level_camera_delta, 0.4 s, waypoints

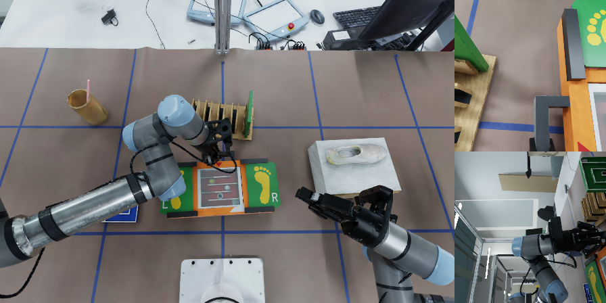R 188 527 92, -87 -1 49, -1 100 -1, 22. L -18 767 274, 32 95 -2, 7 -5 -100, 15. Camera 820, 2 94 35, 100 -2 0

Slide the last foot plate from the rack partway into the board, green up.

R500500500500500500501 L502502498500500500512
